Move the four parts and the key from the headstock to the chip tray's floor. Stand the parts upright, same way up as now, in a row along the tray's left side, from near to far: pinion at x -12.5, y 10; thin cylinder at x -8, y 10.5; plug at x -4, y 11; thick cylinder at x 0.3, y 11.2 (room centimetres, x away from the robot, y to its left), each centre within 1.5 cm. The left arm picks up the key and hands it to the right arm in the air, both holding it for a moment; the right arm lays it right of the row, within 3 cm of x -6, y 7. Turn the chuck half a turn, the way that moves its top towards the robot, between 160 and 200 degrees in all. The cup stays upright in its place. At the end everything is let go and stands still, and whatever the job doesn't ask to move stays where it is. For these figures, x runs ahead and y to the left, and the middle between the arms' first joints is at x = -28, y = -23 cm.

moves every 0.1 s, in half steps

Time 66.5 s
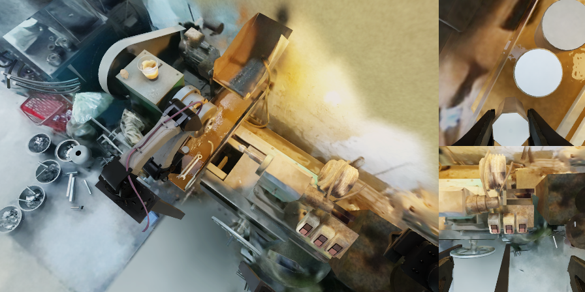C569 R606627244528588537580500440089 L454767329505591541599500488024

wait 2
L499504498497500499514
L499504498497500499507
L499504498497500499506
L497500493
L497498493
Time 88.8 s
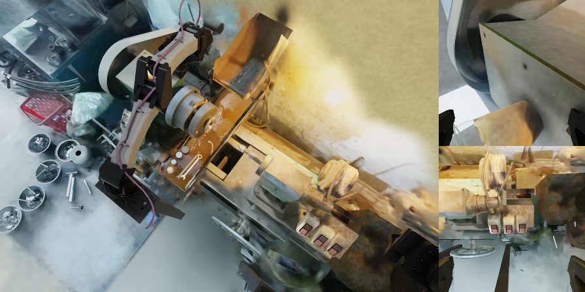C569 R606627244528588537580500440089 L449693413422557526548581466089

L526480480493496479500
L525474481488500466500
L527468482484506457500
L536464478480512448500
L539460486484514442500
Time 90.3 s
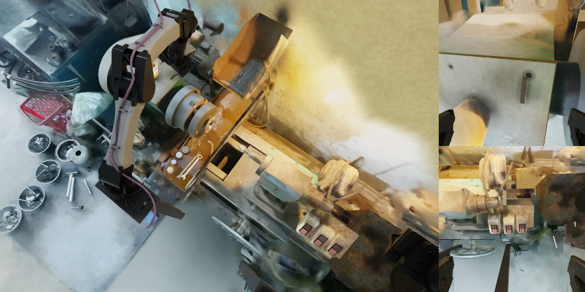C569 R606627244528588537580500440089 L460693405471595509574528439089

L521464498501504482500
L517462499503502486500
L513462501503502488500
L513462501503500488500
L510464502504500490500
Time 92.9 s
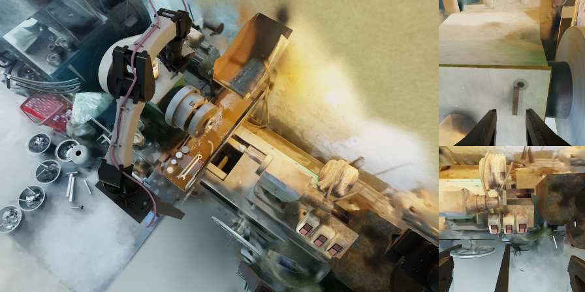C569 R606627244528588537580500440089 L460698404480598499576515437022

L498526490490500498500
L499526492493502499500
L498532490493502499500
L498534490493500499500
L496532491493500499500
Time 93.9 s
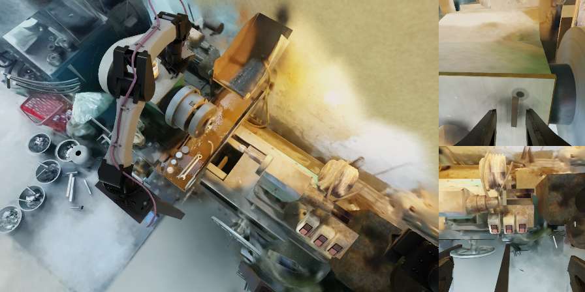C569 R606627244528588537580500440089 L459701404481598498576514436022

L499518492494500500500
L499516492
L499512492
L499512492
L499512492
L500512494
L500512494
L500510494
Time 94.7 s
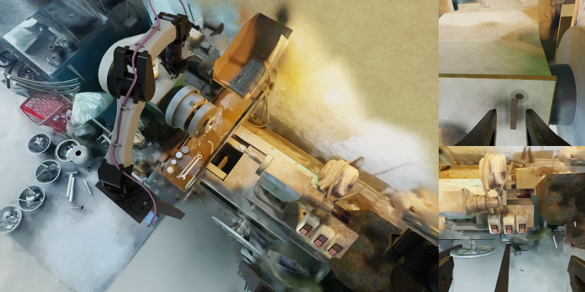C569 R606627244528588537580500440089 L459702404481598498576513436022

L500510494
L500510494
L500510494
L500510494
L500510494
R500500500500500500468 L500510494497500499478
R500500500500500500468 L500510494497500499478
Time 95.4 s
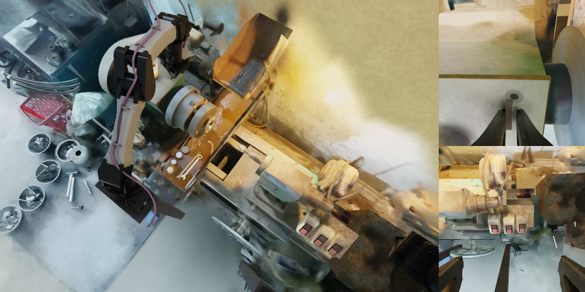C569 R606627244528588537580500440066 L460702403483598496576511436006

R500500500500500500483 L497510497498500501492
L495508498
L496508500
L495508498
R480506526510502513500 L505492511510494493497
R460510554519504525500 L515476524523488482497
R427522594529500544500 L533440521534490466497
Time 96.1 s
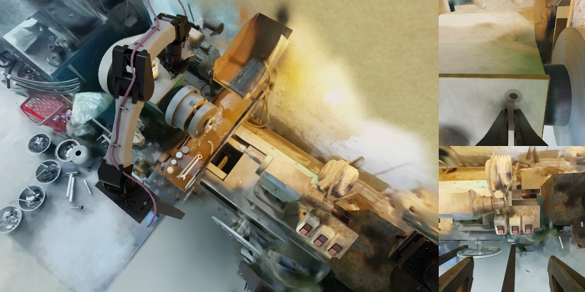C569 R604627246526588539580504440057 L460702403483599497576511437004

R401532626537496558500 L553402517544494451497
R388538647541492567500 L593376489547514441497
R383534656544490573500 L625352478553534436497
R383526660546488574500 L651336471559550434497
R384518662549486575500 L671338463561560433497
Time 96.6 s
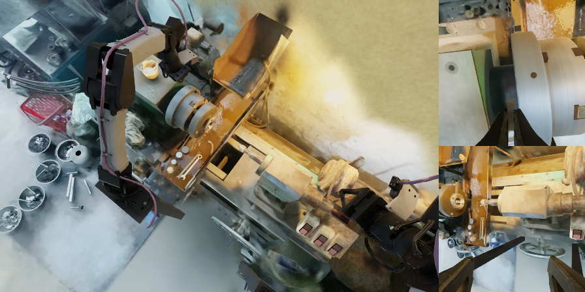C569 R580637273485580559573549452057 L473691390514599510571497429004

R383512660552484576500 L672350449558562428497
R383504660554482577500 L664358435557560424497
R383494656556482576500 L650358424556558416497
R383484654558480575500 L646350419557556409497
R380476644558480575500 L643342412560554401497
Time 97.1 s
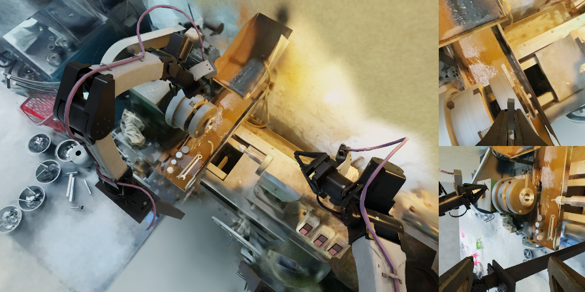C569 R557647300448548571544586473057 L496679369556582514541488409004

R381472635558478575500 L638336405560554395497
R379484625553480575500 L625340395557552393497
R372500619550478577500 L614342389553550395497
R373526610538478571500 L594360398545542407497
R374546603532480565500 L578372406541536418497
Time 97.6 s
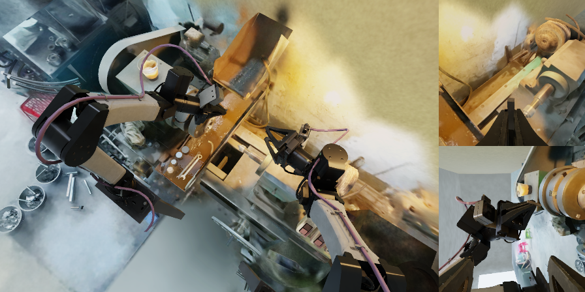C569 R538656321431514571510599490057 L513672344589545504509489401004

R396542583524484551500 L558390432534526436497
R425518564522490536500 L544408449527520450497
R469472535524498520500 L530424474522512465497
R497450523525502509500 L519442488516508476497
R505460513519504503500 L513444495514504481497
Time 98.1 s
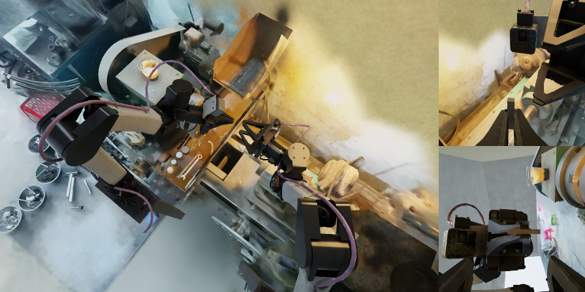C569 R524665330424498565492599494057 L518669336595531498500493400004

R505480507512504502500 L511444495515504483497
R505488507507504501500 L511444495515504483497
R505490507506504500500 L511444495515504483497
R505492507506504500500 L511444495515504483497
R505492507506504500500 L511444495515504483497
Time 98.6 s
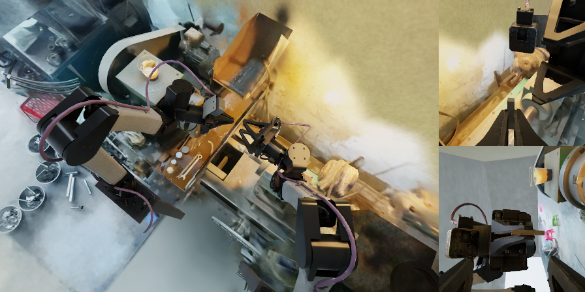C569 R525664330424497565492600495057 L518669336595530498500493400004

R504492505506502500500 L511448495515504485497
R504494505506502500500 L507454497514502487497
R503496503 L504468498510502492497
L501486502505500496497
R503506501
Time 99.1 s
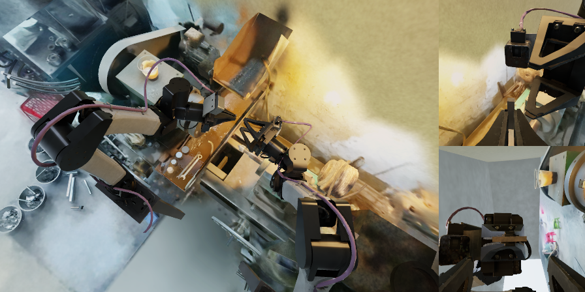C569 R525662331425495566492600498057 L519662335597523498497500400004

R501508502 L501504502
R501506502 L501504502
L499506503
L501506502
L499506503
L501504502
L501504502
L501504502
L501504502
R492498512498502501500 L500504500
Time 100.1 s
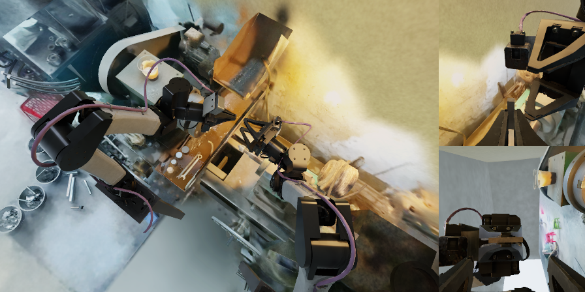C569 R525663331425495566492600498057 L519662335597523498497500400004

R484496524 L499504503
R473496529 L501504502
R468502527 L501504502
R462510518
R464510513496498500500
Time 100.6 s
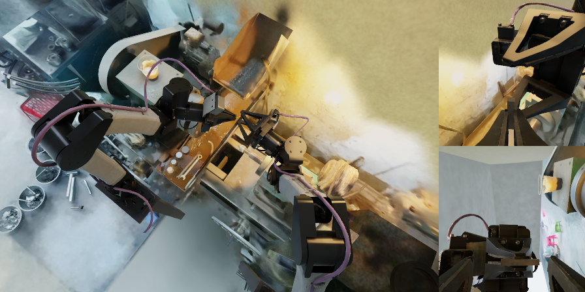C569 R522660336426494567492600500057 L519662335597524498498500400004

R475510508
R484512503
R489512500
R488512498
R488512498
R488512498
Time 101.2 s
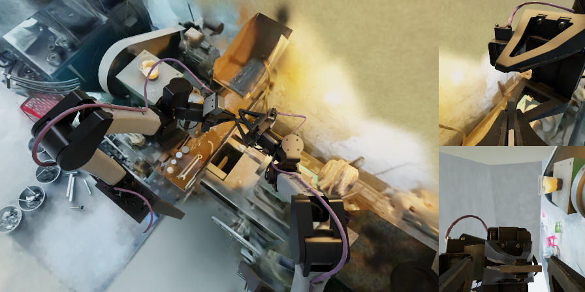C569 R521660337426494567492600500057 L519662335597524498498499400004

R488510498
R491506499
R496502500
hold
hold
hold
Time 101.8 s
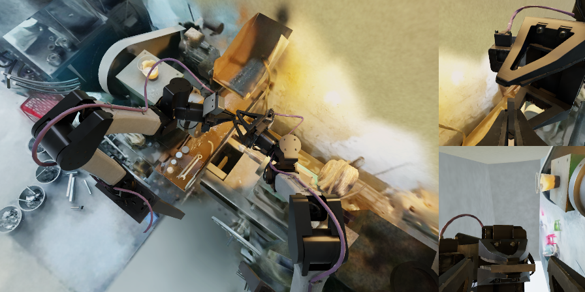C569 R520662337426495567492600498057 L519662335597524498498499400004

R502498499500500500460
R502498499500500500460
R502498499500500500461
R502496499503500501468
R502496499503500501468
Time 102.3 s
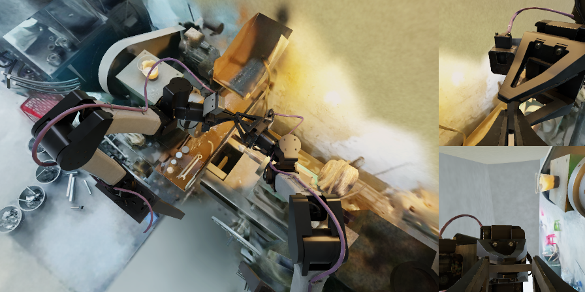C569 R520662337426495567492600498032 L520662336597524498498500400004

R502496499503500501468
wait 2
R500496500
hold
R499496498
R500496500
R500496500
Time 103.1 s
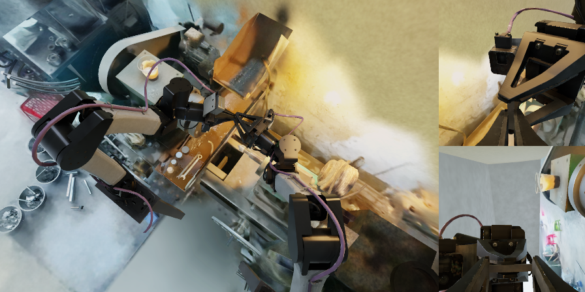C569 R520662337426495567492600498032 L520662335597524498498500400004

hold
R500496500
R500496500
R500496500
R500496500
hold
L497500499500500500540
L497500499500500500540
L497500499500500500532
L497500499500500500506
R500506500
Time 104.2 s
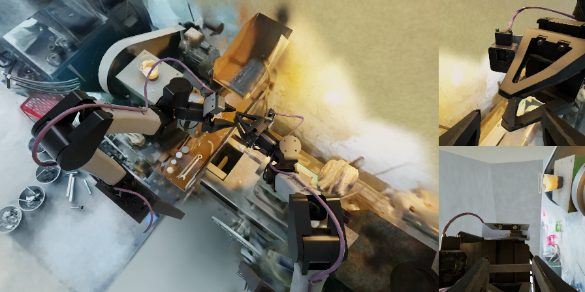C569 R520661337426493567491600501032 L520662335597524498498499400047

R500506500
R500506500
R500506500
R510510483500496494490 L484506494497502503500
R522516465503494488490 L469510489496506506500
R513540444511488465490 L449518491489500515500
R506556432519486447490 L432524503485496521500
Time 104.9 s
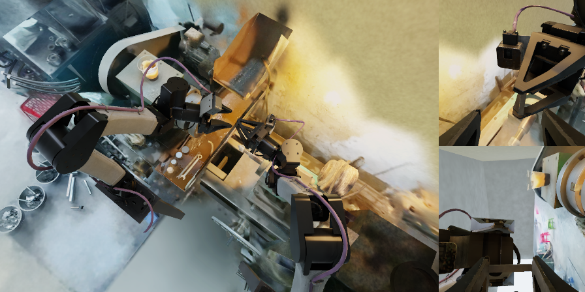C569 R522668333424501565499600498032 L515664336596528498499496400047

R478554422531476424490 L435538515481486536500
R453556415540468409490 L441554520473480548500
R443562417544466399490 L452560531469474561500
R432574416544464394490 L454556545470468567500
R427594431542466393490 L453552553469464572500
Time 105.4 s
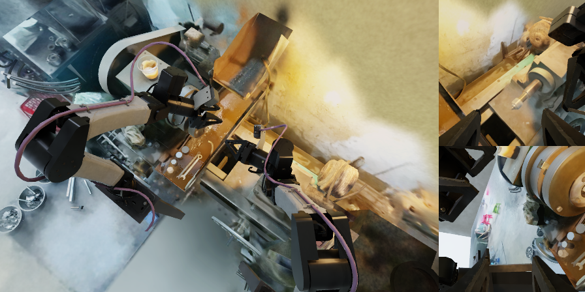C569 R512678320422529555548584524032 L508669342584554505516483403047

R430608447542468393490 L447560550466464575500
R428622468538472399490 L445568545464464578500
R427626485538474404490 L443566539463462576500
R424636506533478414490 L444562537463462576500
R427652513527480419490 L442556533463462576500
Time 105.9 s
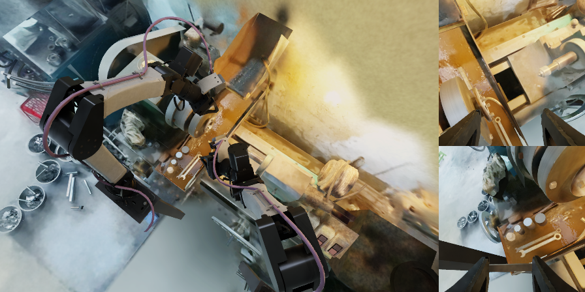C569 R492699315436557551576539552032 L502677355553584508545479413047

R433658515522484428490 L444554532461464577500
R436654518520486435490 L445554525461464577500
R439652519517488447490 L447554523461464577500
R441652520512490456490 L445554519460466575500
R449656519508492466490 L451554517462468570500
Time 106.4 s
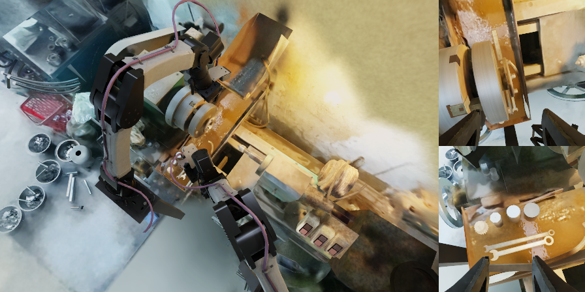C569 R475729320451570552577507564032 L499686367516599498569487429047

R454658515503494475490 L453552513466472564500
R465644510500496485490 L457550507471476556500
R473628507496498491490 L464546502475480548500
R482594503497498493490 L471538499479486537500
R484568504498498496490 L477532497484490529500
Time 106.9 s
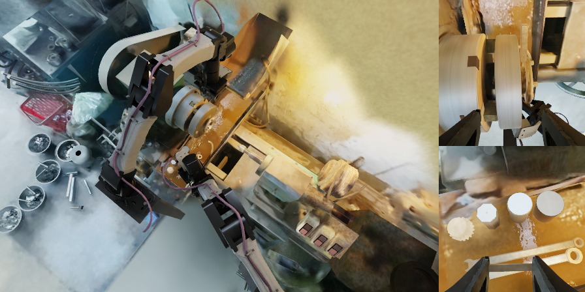C569 R468753323454573552575501566032 L498694374495599488579496439047

R490538498 L479522491487494521500
R495524493 L482512488491496515500
R501518487 L481508486492498512500
R501518487 L483508485491500510500
R501520487 L483508485491500510500
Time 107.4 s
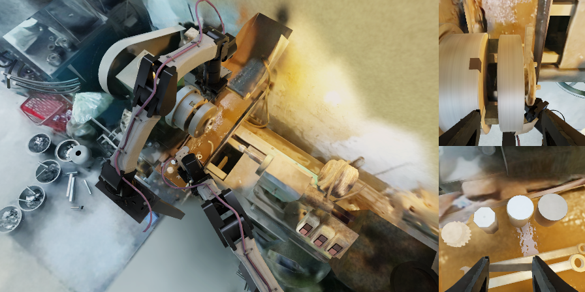C569 R466755325454572552575500566032 L498696375492599486581498441047

R501518487 L483508485491500510500
R501518487 L483508485493500509500
R503516488 L484508487493500509500
R503510492 L485508489493500509500
R503506497 L487508490494500507500
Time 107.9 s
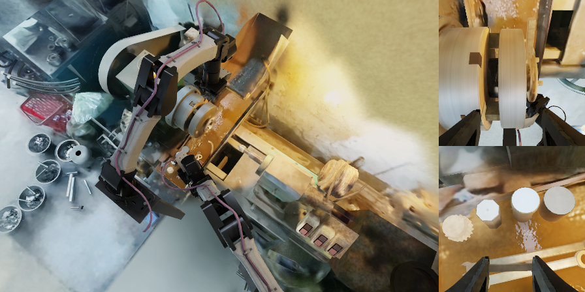C569 R466757323455573551575500566032 L497697374489598484581499441047

R504502498 L493506494496500506500
L497500497
hold
hold
hold
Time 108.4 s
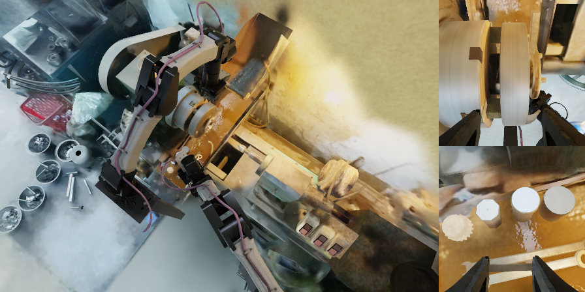C569 R466757323455573551575500566032 L496697373487598482581500441047

hold
hold
hold
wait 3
R494524496491494495490 L504522500
R492552490482486488490 L509546501498500501500
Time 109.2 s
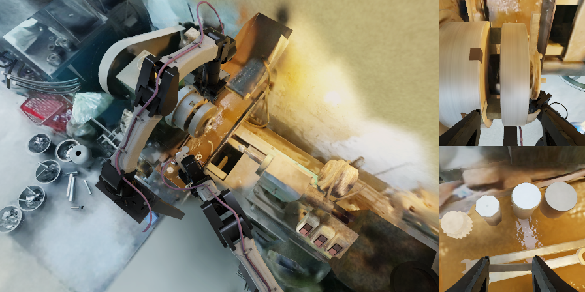C569 R466759324455574550574500567032 L496698373487598482581500441047

R483562501484486487490 L509560501
R484564503485488489490 L507568497
R488552497489492494490 L501556493
R493540494490494496490 L498546490499500498500
R494528492493496499490 L499530492497500499500
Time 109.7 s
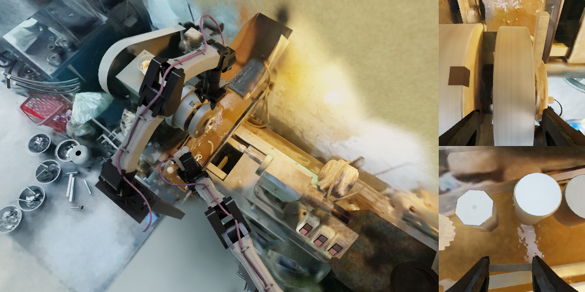C569 R464769326457578545571499570032 L495708372485597480581500441047

R488516498 L500512496
R489504500499496503490 L503506497
R487496501500496504490 L501506497
R493496494 L500504496
R490492498 L500504496
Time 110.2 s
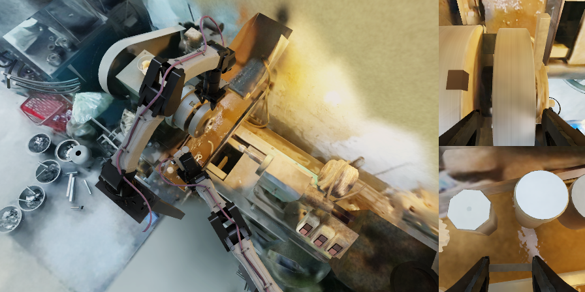C569 R463771327456577546571499570032 L495709372485597480581500441047

R490492498 L500504496
R491492499 L500504496
R491492499
R491492499
R491492499 L503496501
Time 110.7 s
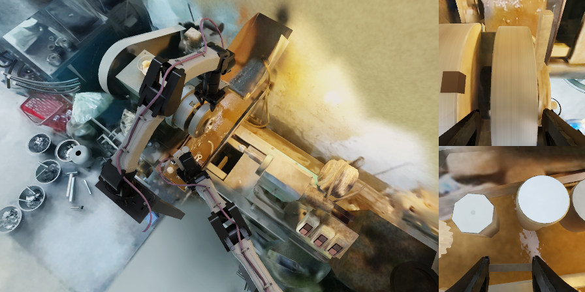C569 R462770327455577545571500571032 L495710371485597479581500441047

R495496498 L503494501
L503494501
R501504497 L503492501
R501504497 L503492501
L503492501
L503492501
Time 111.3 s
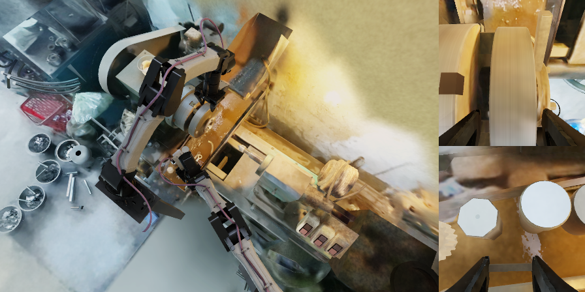C569 R462769327454577545570501571032 L495711371485597479581500441047

R500502500500502500514 L501492502502500499460
R500502500500502500514 L501492502500500500460
R500502500500502500512 L500492504503500501470
L500492504503500501469
R499496503 L499492503503500501469
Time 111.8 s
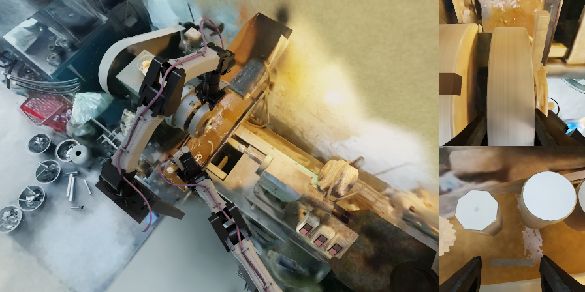C569 R462770326454577544570501571045 L495711371486597479581499441031

R497494503 L501492502
R495478509505500502500 L497490499507500497490
R492462512508500503500 L496488495514500492490
R493450514 L490484487527500482490
R492440516505500502500 L486482482534500477490
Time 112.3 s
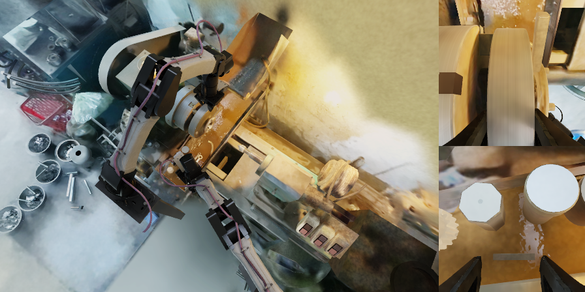C569 R463770325454577544570501571045 L495710370492599488581500441031

R491410521511500506500 L482480477538500473490
R492380523516500508500 L480480474538500471490
R517346510519498509500 L479482472538500471490
R535322507523498514500 L477484471538500471490
R560312494526502515500 L476486469538500471490
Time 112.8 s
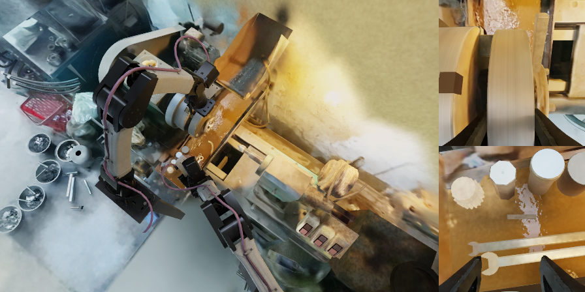C569 R470758316456580541570502572045 L491708366513598517580500441031

R576314494527506517500 L475488467538500471490
R591328490527512517500 L475492467536500472490
R594342482524516516500 L474494465536500472490
R584364482521516515500 L474498463536500472490
R573380482521516515500 L472500464538500471490
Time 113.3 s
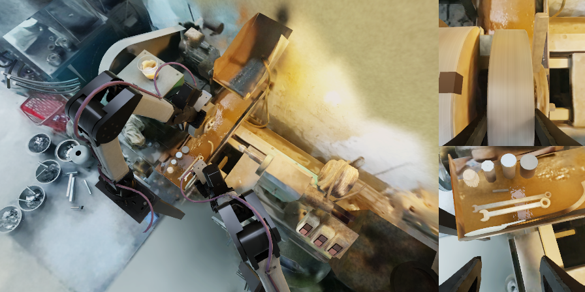C569 R490735305457576549575500566045 L488708361532584543580500440031

R553402493519514514500 L472504464538500471490
R543422495515512511500 L471508462538500471490
R523442508512508508500 L475506467538500471490
R513454514509506507500 L475510467537500474490
R505460517509504505500 L479510470529500477490
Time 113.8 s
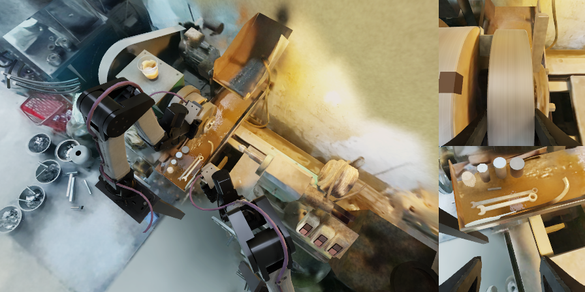C569 R496729302458574552578500562045 L485709357545565561580500440031

R505462517509504505500 L480508474525500481490
R505462517509504505500 L484506478515500489490
R505462517509504505500 L486504482508500494490
R505462517509504505500 L487502484
R503466516509504505500 L487502484
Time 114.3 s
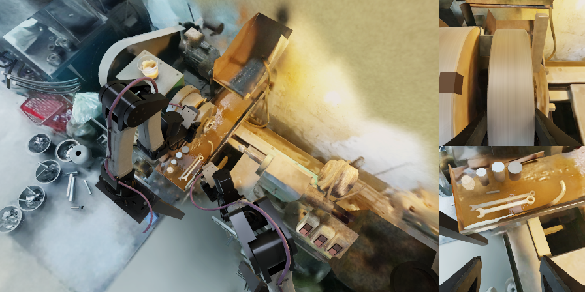C569 R497726303457572554579500562045 L485710356549557566580500440031

R501476513506502504500 L489502483
R502492504 L489502483
R503502497 L487504484
R502506495 L487504484
R499504498 L487504484
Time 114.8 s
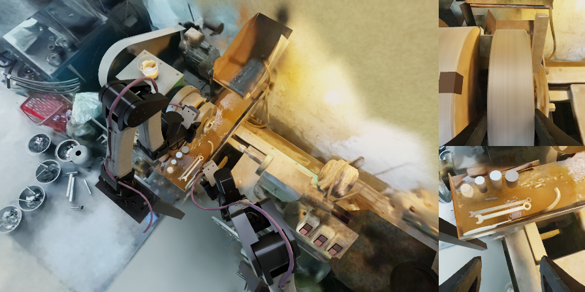C569 R497724304457571556579500561045 L485710356549557566580500440031

L489502483
L489502483
L489504483
L487502484
L483514479493500505514
L480524474485500511514
L476528469474500520513
L481524475469500524500
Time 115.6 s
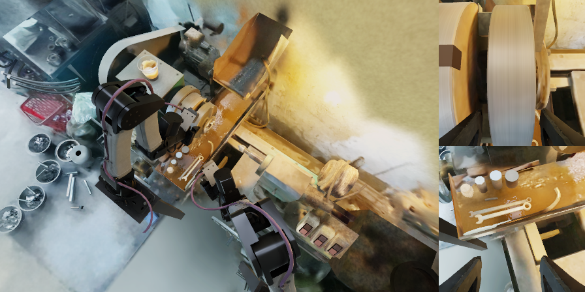C569 R497724304457571556579500561045 L482712353545565561580500440044

L489510485463500526500
L487512486459500530500
L487516484450500536500
L483522481445500539500
L484522483440500543500
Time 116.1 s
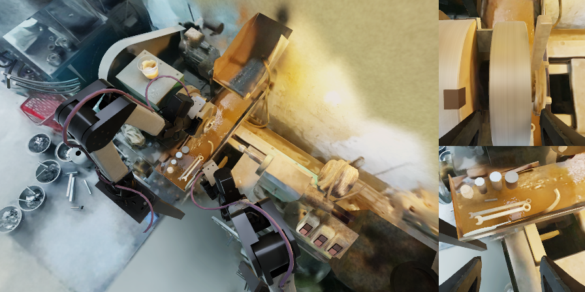C569 R497724304457570556579500561045 L485706357534581547580501440044

R501504497 L487518486436500544500
R501504497 L495516498440500543500
R501502497 L498524505441498540500
R501502497 L494538502449498534500
R501504497 L494540502459498526500
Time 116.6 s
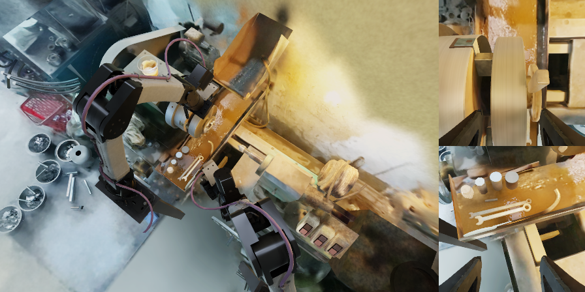C569 R497724304457570556579500561045 L491702365517595525580501440044

R501502497 L492538497474498515500
R501504497 L493534499485498506500
R501504497 L492534497491498504500
L494532500494498500500
L494532502
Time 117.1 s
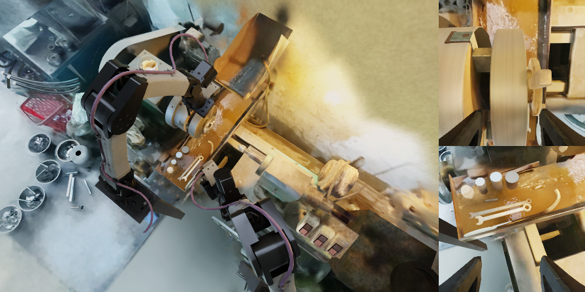C569 R497724304457570556579500561045 L491702364513597519580501440044

L497532503
L497532503
L497532503
L497528503
L502516504
L503506503
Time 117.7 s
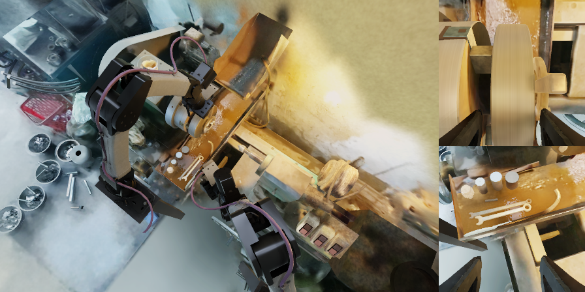C569 R497724304457570556579500561045 L490706365513598517581500441044

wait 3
L497502497
L497502497
L497502497
L497502497
L497502497
L497502497
L497502497
